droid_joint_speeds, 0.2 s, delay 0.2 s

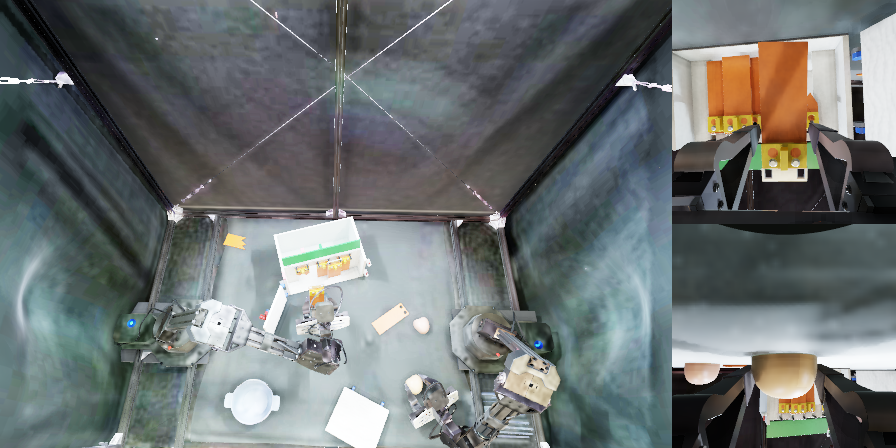R joints 66 25 38 -46 77 158, -136 -251 20, 75 44 -50, -51 86 0, 45. L joints -13 35 -4 58 99 -125, 90 50 121, 92 20 -35, -20 98 5, 43. Camera -238 6 1242, 46 0 -89, 2 -100 2

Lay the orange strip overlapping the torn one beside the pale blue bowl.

[0.00, 0.00, 0.00, 0.00, 0.00, 0.00, 0.37, -0.06, -0.22, 0.01, -0.53, -0.20, 0.18, 0.53]
